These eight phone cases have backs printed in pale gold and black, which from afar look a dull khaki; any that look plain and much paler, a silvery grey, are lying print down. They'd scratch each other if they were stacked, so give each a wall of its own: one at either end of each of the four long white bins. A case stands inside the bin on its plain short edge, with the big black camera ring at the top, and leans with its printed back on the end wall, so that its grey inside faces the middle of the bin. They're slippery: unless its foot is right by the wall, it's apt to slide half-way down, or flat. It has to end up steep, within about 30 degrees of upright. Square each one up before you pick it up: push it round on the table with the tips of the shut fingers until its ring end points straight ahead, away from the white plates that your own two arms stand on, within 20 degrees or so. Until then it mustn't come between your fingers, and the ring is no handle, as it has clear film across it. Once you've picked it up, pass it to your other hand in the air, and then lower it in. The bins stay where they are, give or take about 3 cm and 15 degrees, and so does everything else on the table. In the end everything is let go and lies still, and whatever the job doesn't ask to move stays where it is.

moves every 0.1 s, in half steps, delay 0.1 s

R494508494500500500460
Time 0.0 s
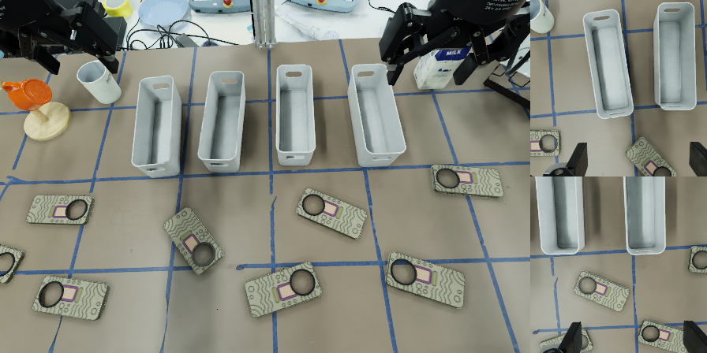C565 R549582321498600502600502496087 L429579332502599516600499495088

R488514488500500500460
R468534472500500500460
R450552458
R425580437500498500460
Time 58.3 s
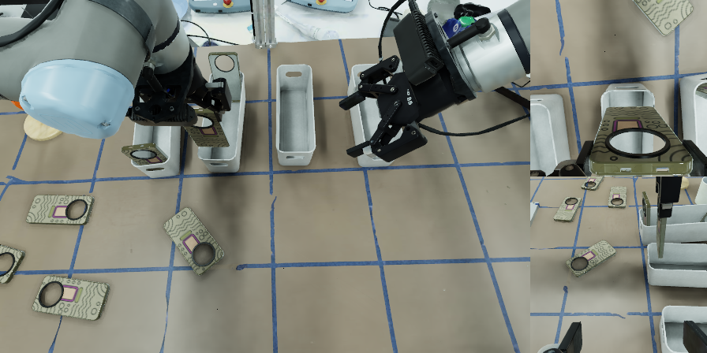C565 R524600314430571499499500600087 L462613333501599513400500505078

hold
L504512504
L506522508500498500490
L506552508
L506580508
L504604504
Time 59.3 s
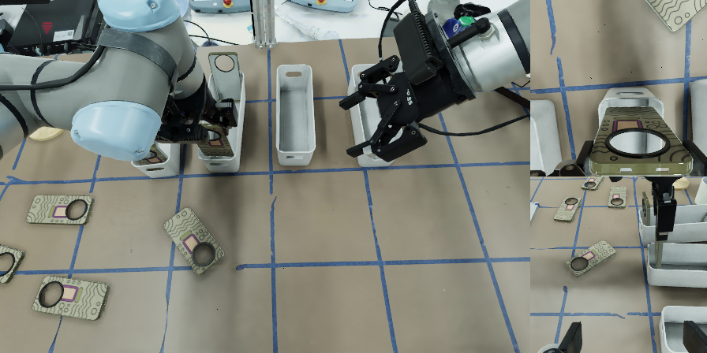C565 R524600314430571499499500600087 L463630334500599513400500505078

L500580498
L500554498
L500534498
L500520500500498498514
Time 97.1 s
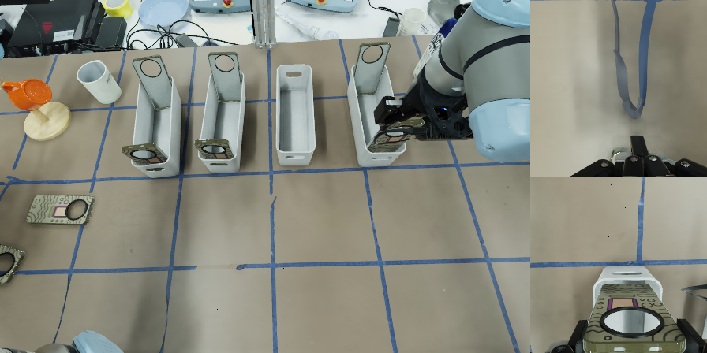C565 R563631334500599514400500500078 L310668296500600500600500502000

R498554498 L486518462
R498534498 L477510442
R500522500500500500514 L471506422
R500514500500500500510 L469500408
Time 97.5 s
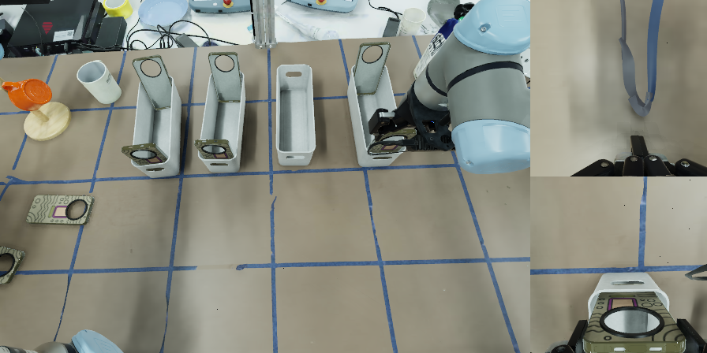C565 R562639334500599514400500500078 L308671291500600500600500502000

R500508500500500500510 L469498390
R500504500500500500510 L473498376
R500488498498500500510 L485498366
R500476496 L495498360
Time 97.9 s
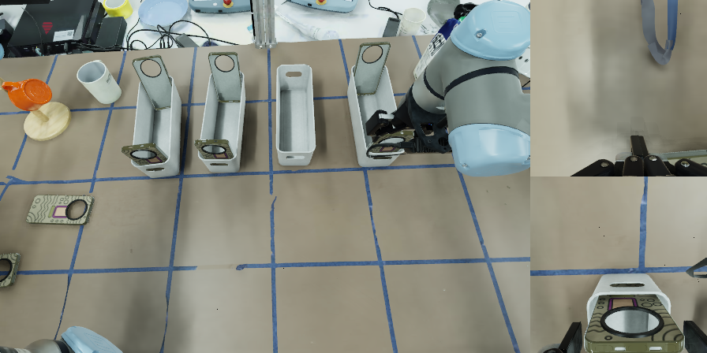C565 R562640334500599514400500500087 L305671280500600500600500502000

R500442494 L511500358
R500408492 L525500358
R500382504 L543500362
R500366514 L557500365
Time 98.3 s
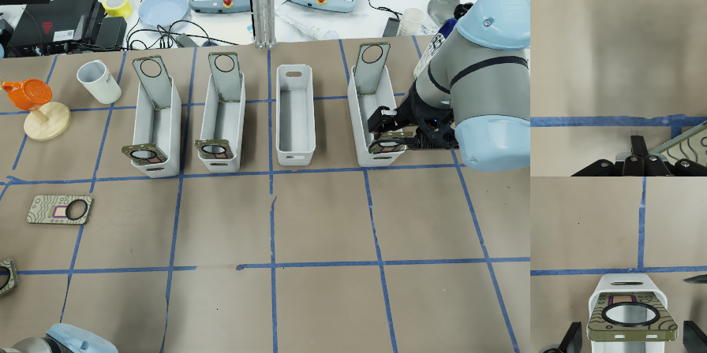C565 R562633333500599513400500500087 L306671261500600500600500502000

R500380520 L573500373
R500398520 L585500381
R500430514 L599500393
R500454510 L609500403
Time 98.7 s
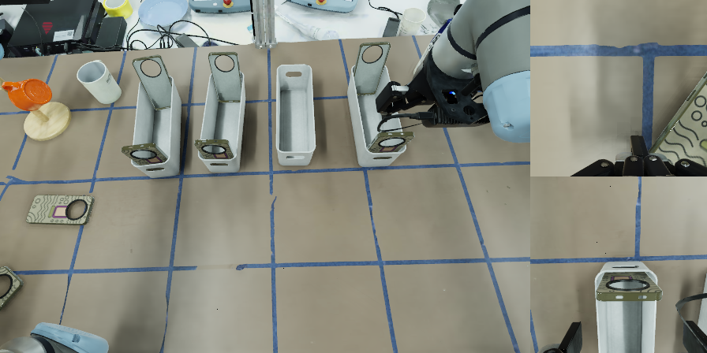C565 R562622335500599513400500500087 L313671247500600500600500502000

R500472506 L613500419
R500484502 L615500431
R500488500 L592498451
R500492500 L570496467
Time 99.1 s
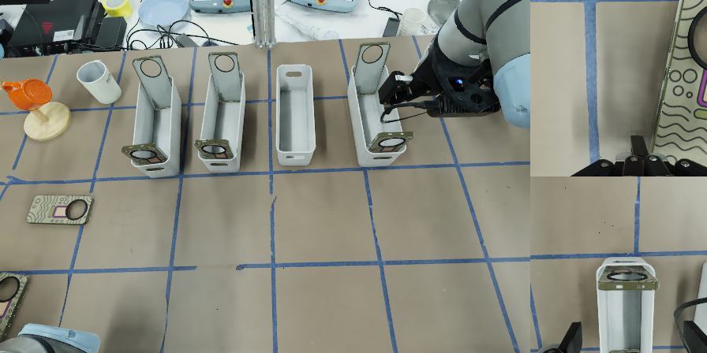C565 R562618336500599513400500500087 L327671236500600500600500502000

R500492500 L542476482
R500492500 L524456490
R500492500 L524448512500500500540
R500492500 L530444530500500500540
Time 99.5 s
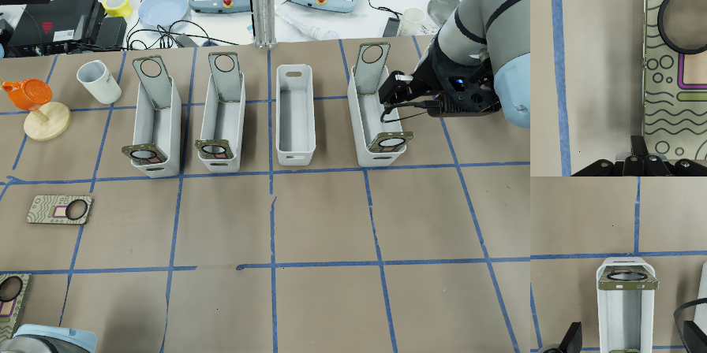C565 R562618336500599513400500500087 L332668234500600500600500502000

R500494500 L551460556500500502540
R500494500 L569476577500500500540
L569490577500502500540
L563498569500502500540
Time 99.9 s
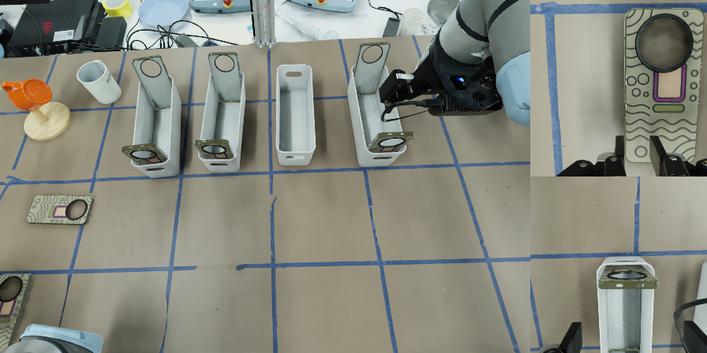C565 R562617336500599513400500500087 L337664240500600500600500502033

L544500548500502500540
L530502530500500500540
L516500516500500500539
L510500508500500500525
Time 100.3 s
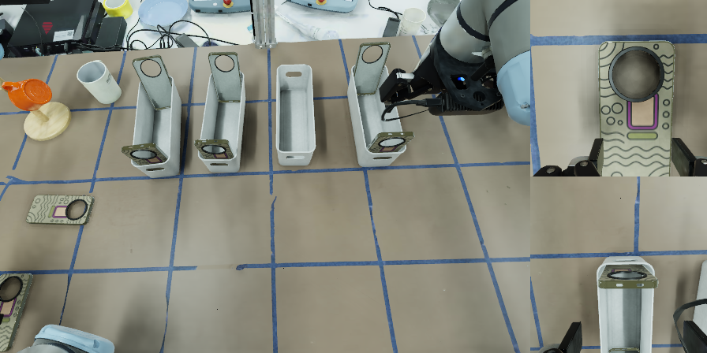C565 R562617336500599513400500500087 L342664246500600500600500502069

L506500504500500500512
L504500502500500500508
hold
hold
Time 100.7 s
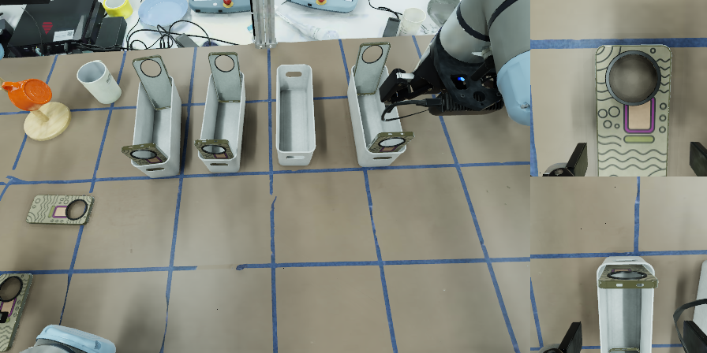C565 R562617336500599513400500500087 L343664247500600500600500502088

hold
L500500498
L498500498500502500500
L496500498
L494500496
L494500496500504500500
L492500496
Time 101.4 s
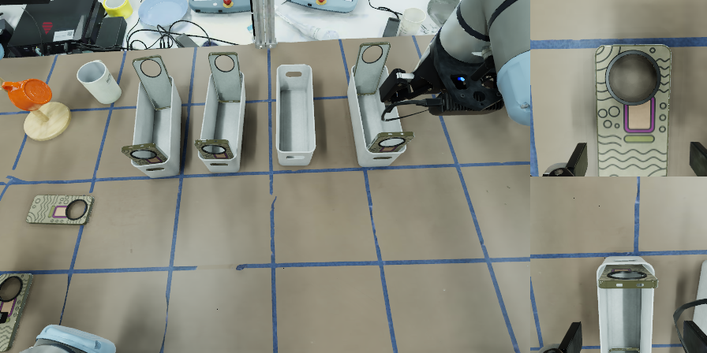C565 R562617336500599513400500500087 L343664247500600500600500501088

L494500498
L494500498
L496500500
hold
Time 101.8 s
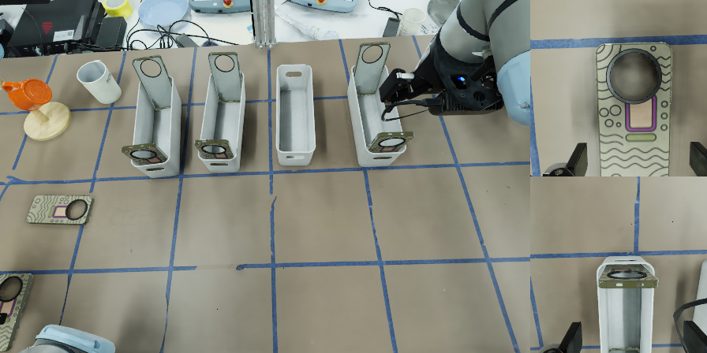C565 R562617336500599513400500500087 L343664246500600500600500500088

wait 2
R498500500502498500500 L498512502
R496500498502496502500 L500522502
R494498498504494502500 L500542504
R492496496504492504500 L504558504
R488494496506490506500 L504560504
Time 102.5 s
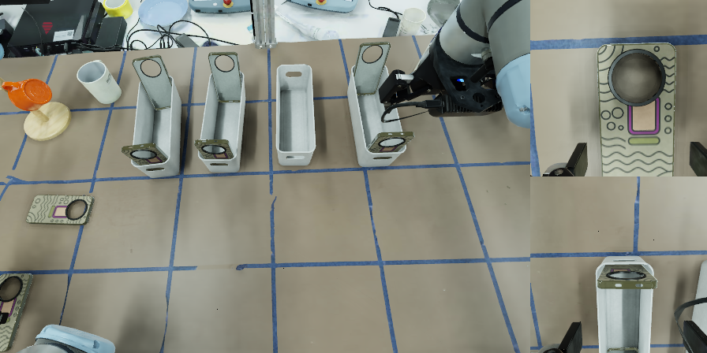C565 R562617336499599514400499498087 L342667247500600500600500500088

R484492494506486506500 L504558502
R480490492508482508500 L504544500
R476490490510478510500 L504528500
R472488488512474512500 L504516500500498500460
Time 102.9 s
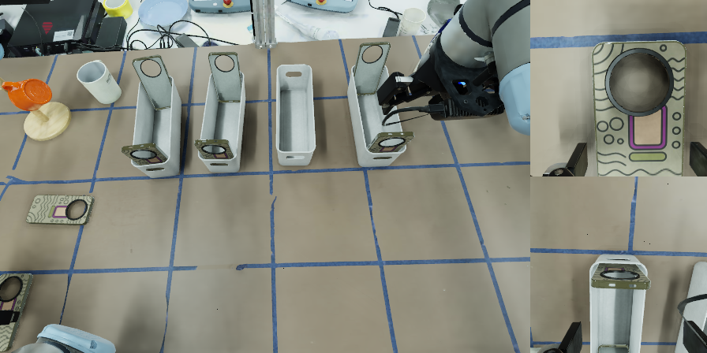C565 R560616335495599516400497492087 L342673247500600500600500500088

R468486486514470514500 L502506500500498500460
R462484482516466516500 L502502500500498500460
R458482480516462518500 L502498500
R454480480518458520500 L502486500500500500460
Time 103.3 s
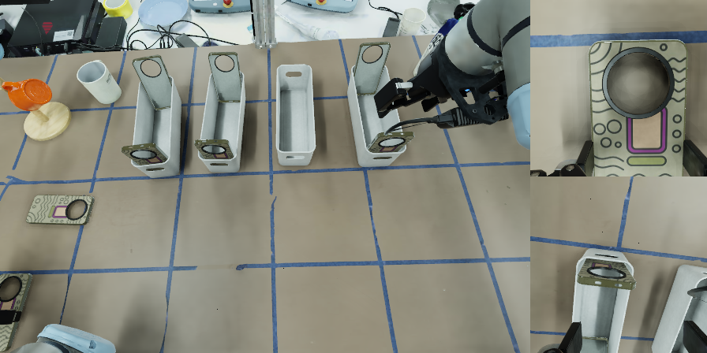C565 R556615333488597520402492481087 L342674247500600500600500500077

R452480478520456520500 L504472498500500500460
R450478478520456520500 L512438504502502498460
R450478478522454520500 L518408508502504498490
R448478476522454520500 L556396523508514492490
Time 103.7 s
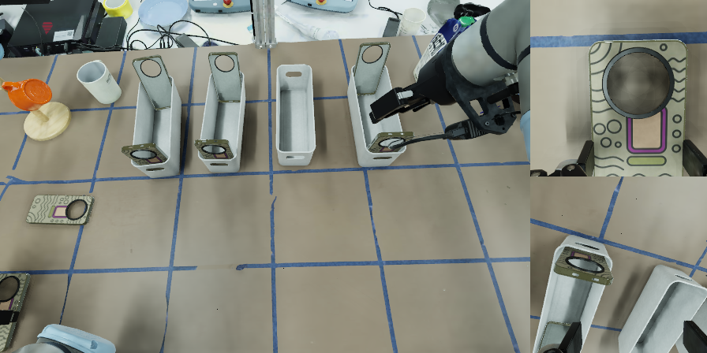C565 R550613331475594525409486461087 L343669247500600500600500500076

R448478476522454522500 L590394539512524488490
R448478476522454522500 L637406559520536482490
R448478476520454522500 L671420574524546476490
R448476476520454522500 L697430584528552472490
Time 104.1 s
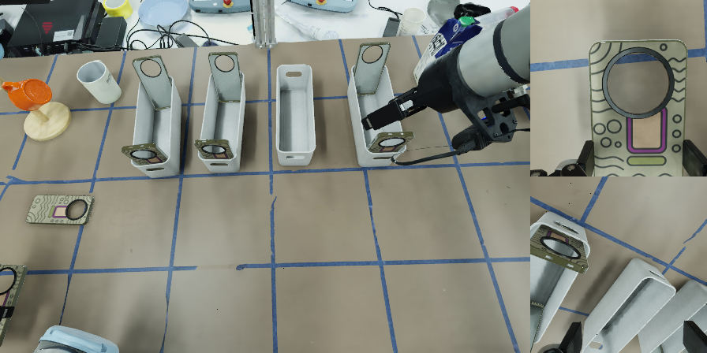C565 R544611328463589527418483445087 L352658251505600504600496492076

R448476476520454522500 L711436590530554470490
R448478474520454522500 L717440592532556470490
R450478474522454522500 L721440592532556470490
R450478474522454522500 L723442592532558470490
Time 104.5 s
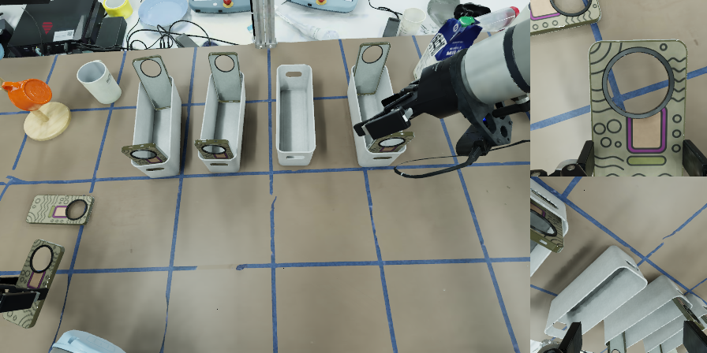C565 R538608325451583526432482429087 L376651262519597514594486469076

R450478474522454522500 L723442592532558470490
R450478476522454522500 L723442592532558470490
R448478476520454520500 L723442592532558470490
R448478474520454520500 L723442592530558470490
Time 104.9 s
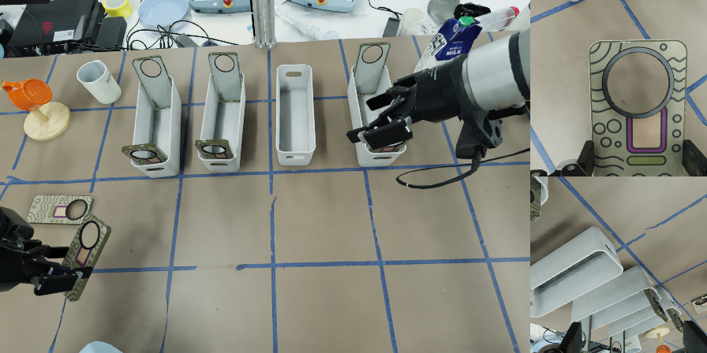C565 R531605322437575521452484414087 L406643275537591520580481442076

R448478474520454520500 L723442590530558468490
R450476476520454522500 L725440590530558468490
R452478476520454522500 L725440590530558468490
R454478478520458520500 L725440590532558468490
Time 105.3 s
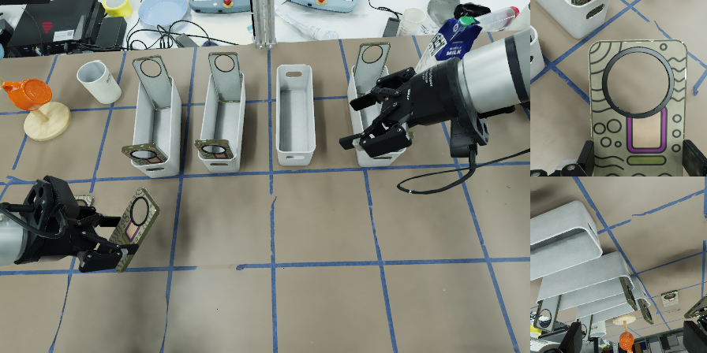C565 R525603319429569515468488406087 L429637285551584521563480425076

R456480480518460520500 L725442590532558470490
R460482482516464518500 L725442590532558470490
R464484484514468516500 L725442590532558470490
R468484486514472514500 L723444588530558470490
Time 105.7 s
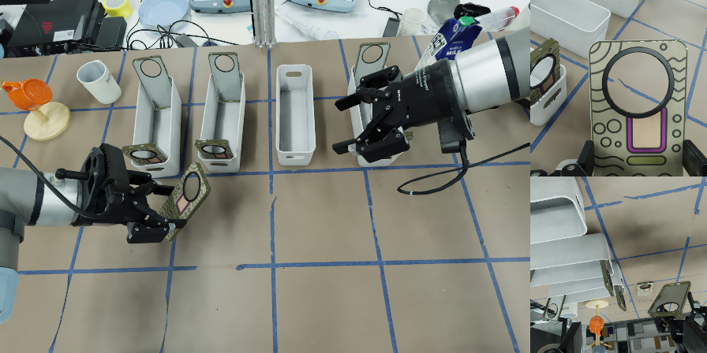C565 R519601316421561506487494401087 L459629298567572516538485409076

R472486488512476512500 L721444588530558470490
R478488490510480510500 L703450580528554472490
R482490492508484508500 L685454572526548474490
R486492494506488506500 L645464555520538480490
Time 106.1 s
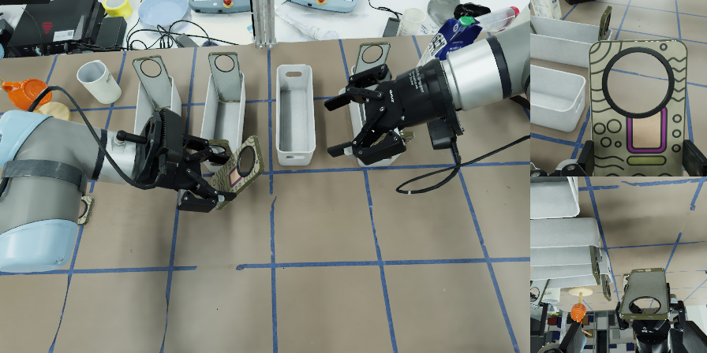C565 R516599315418557501497498400087 L484622308578562507514494401076

R490494496504490504500 L610474541516528484490
R492496498502494502500 L570484525510518490490
R496498500 L542490516506510494490
L522494508502506496490
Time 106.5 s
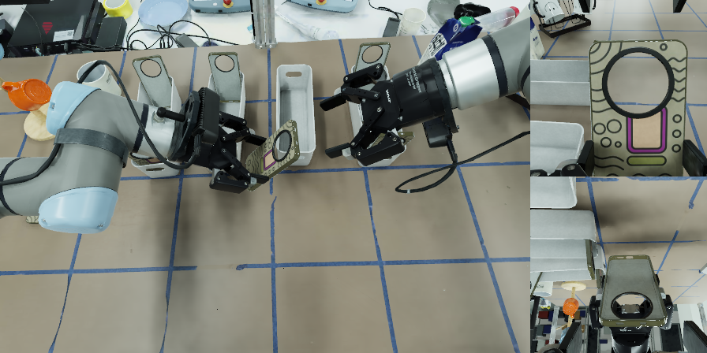C565 R515599314417556499501499400087 L496619313582557502503499400076

L510498504
L506498502
hold
hold
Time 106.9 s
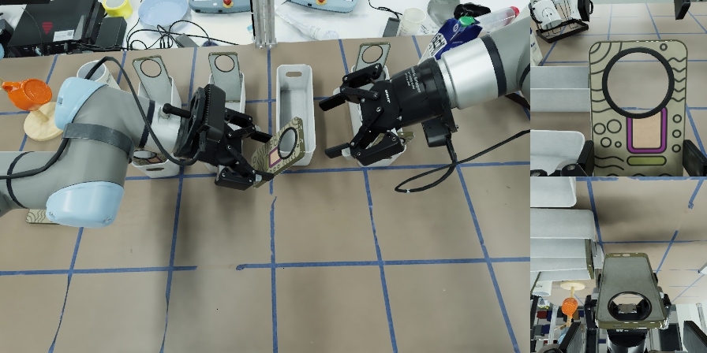C565 R515599314417556499501500400087 L498619314583556501502500400076

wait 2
R492504498
R484508498
R466520496
R450532494498498500500
R440540495
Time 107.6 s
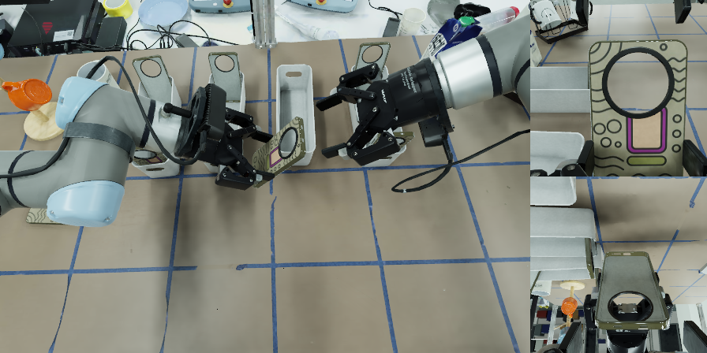C565 R513600314417556499501500400087 L498619314583556501501500400076

R434546495
R440542497
R448536496
R468522496500500500460
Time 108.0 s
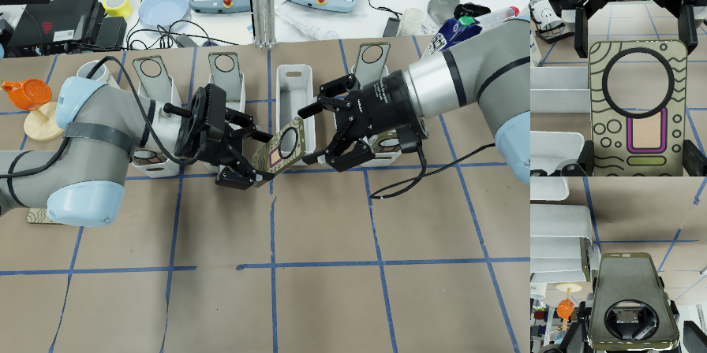C565 R505605314417556498502499400087 L498619314583556501501500400076

R486510498500500500460
R496504498500500500460
hold
R502500498500500500460
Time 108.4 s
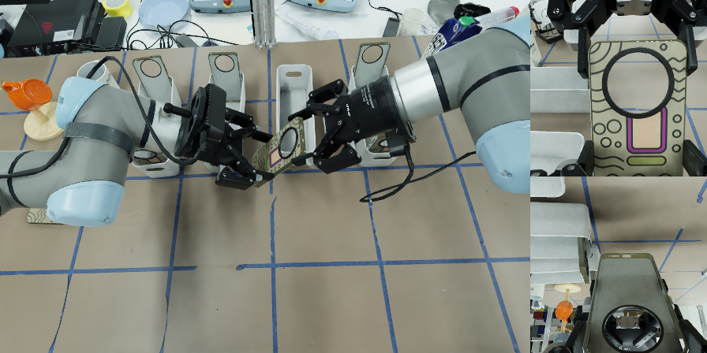C565 R503606314417556498502499400078 L498619314583556501501500400077

R502500498500502500460
R502500498500500500460
R502500498500502500460 L500500500500500500514
L502500500500500500512
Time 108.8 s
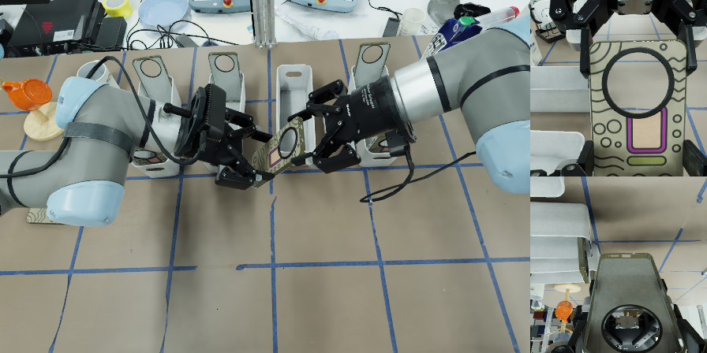C565 R503606313417556498502499400078 L498619314583556501501500400077

L492494500500500500512
L482488500500500500512
R502502510498504498490 L450474500500498502511
R502502520496510498490 L420460501498496502500
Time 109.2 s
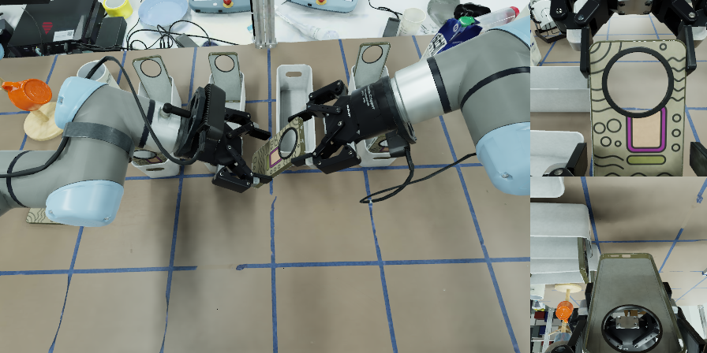C565 R503606313417556498502499400078 L497619313583556501501499400088

R504504548492522492490 L378472501492484508460
R507508572486534488490 L342488499486472514460
R511510610480554480490 L314516500478458522460
R513510640474568474490 L296538498472448528490
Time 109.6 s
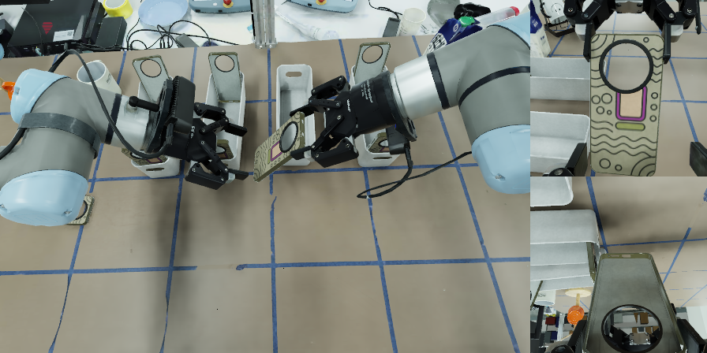C565 R504607319419559504491495401078 L482615314580559505509496400076

R516512664470580468490 L286554498468442530460
R516512682468590466490 L280562496466438532460
R518512692466594464490 L278566496466438532460
R518512696466598464490 L276568496466436532460
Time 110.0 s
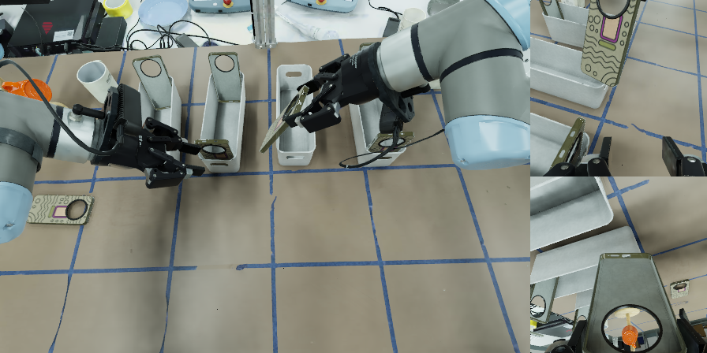C565 R506608339433571520458486410078 L456622314570570515533486407039

R518512698466598464490 L276570496466436534461
R520512698466598464490 L276570496466436534475
R520512698466598464490 L274568496466436534489
R520514694466598464490 L274568496466436534492
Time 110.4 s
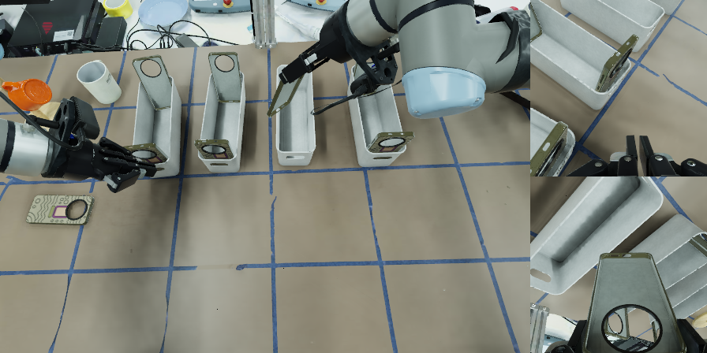C565 R508610360452582531427483433078 L433629314557580520556481419005

R518514690466598464490 L274568494464436534500
R518514686466596462490 L274570494464434532500
R516514666470586466490 L274570494464434532500
R515512646472576470490 L272568496466434534500
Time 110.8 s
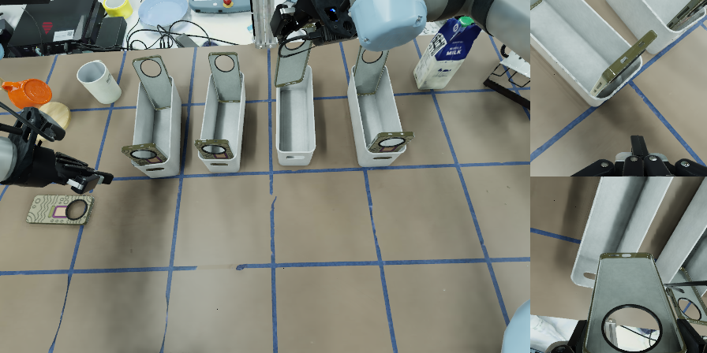C565 R510611383479592532405488470078 L406637314539590520577480440000

R511512612480558476490 L272568496466436534500
R509510582484544482490 L272566496466436534500
R504508550490528488490 L274566494466436534500
R502506528494516492490 L278566494466436532500
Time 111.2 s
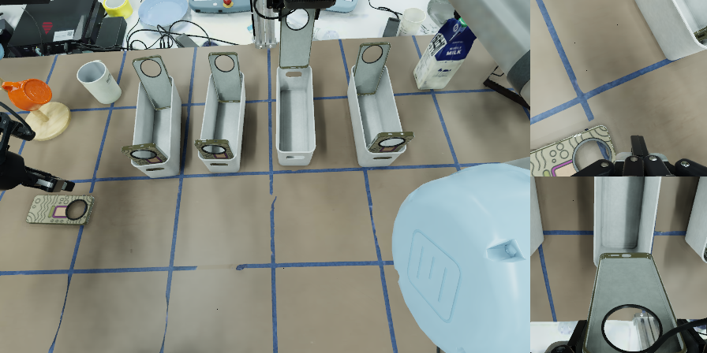C565 R512612398496596526400497498078 L379646314521597515593485466000

R500506514496508496490 L298560494470442530500
R500504506 L318554496472448526500
R500504502 L358542495478460522500
L392530497484470516500
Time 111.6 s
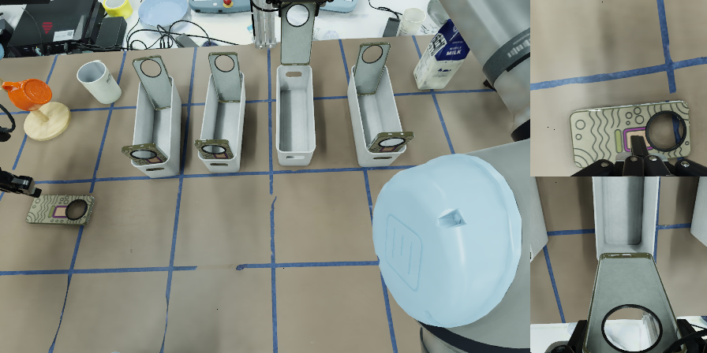C565 R512612401500597524400499503078 L352654313505600504600495493000

L430520497490480510500
L458512498494488506500
L476506498496494504500
L488502500
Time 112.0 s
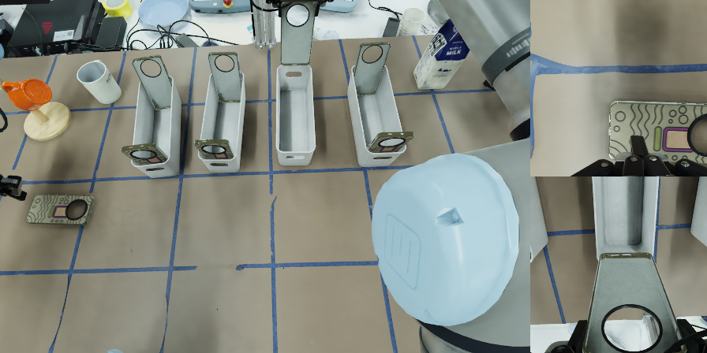C565 R512612401500597524400499503078 L345656313501600501600499501000

L492500500
L496500500
hold
hold
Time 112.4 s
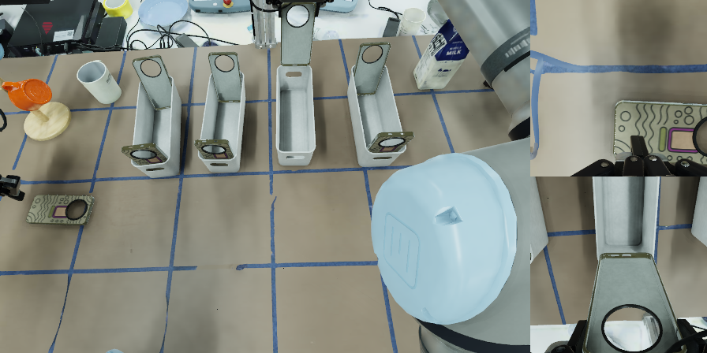C565 R512613401500597524400499503078 L344656313500600500600500501000

hold
R498512500 L500506510
R498524500 L500510522
R498554500 L500524550
R498580500 L501538576
R498602500 L501562578
R498616500502498500490 L501584574
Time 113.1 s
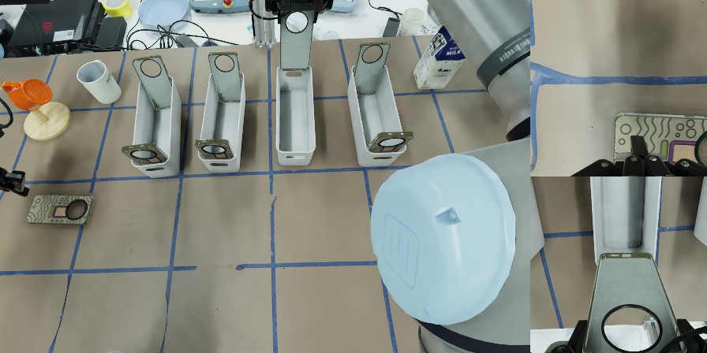C565 R512620401500597524400499503078 L344659319500600499600500502000

R498618500 L500582552
R500618500 L500576532
R500598500 L498554506
R500580500 L496534488
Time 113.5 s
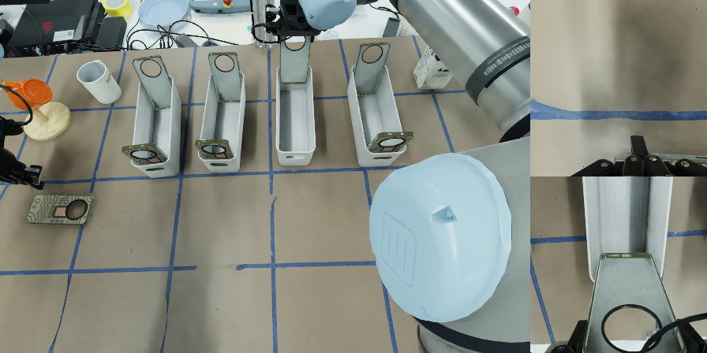C565 R512633401500597525400499502078 L344669325500600499600500502000

R500554500 L492518462
R500534500 L487510442
R500520500500500500514 L485504422
R500512500500500500509 L485498410
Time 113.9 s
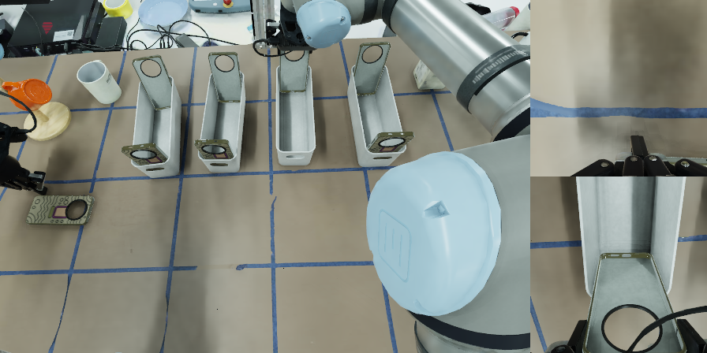C565 R512639401500597525400500502078 L343672320500600499600500502000

R500508500500500500509 L489498394
R500504500500500500509 L493498382
R502488496500500500509 L505498374
R502474492 L515498368
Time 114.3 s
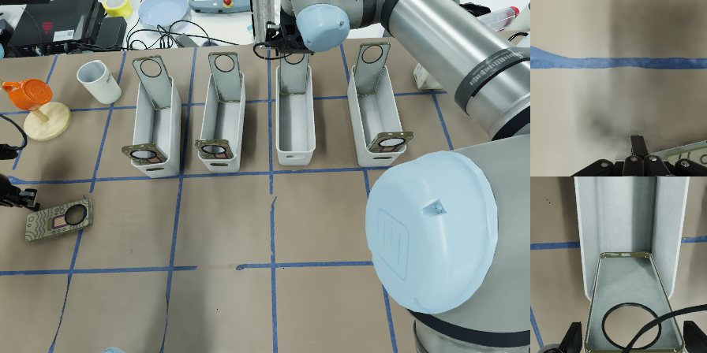C565 R512641401500597525400500502087 L341672307500600499600500502000

R502440484 L529498370
R502406476 L541498370
R500378468 L555498375
R500360464 L567498381
